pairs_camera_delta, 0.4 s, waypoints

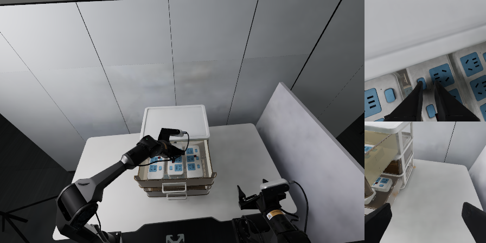R 271 250 646, -12 -34 93, 97 -22 4, 100. L -48 144 791, 29 25 92, 94 7 -32, 16. Camera 920, -3 -67 -74

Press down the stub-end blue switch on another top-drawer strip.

R: position x=+0 y=+0 z=+0 | L: position x=-2 y=-17 z=-22 rotation rx=+2.4 ry=+1.7 rz=-1.6 grip=-1
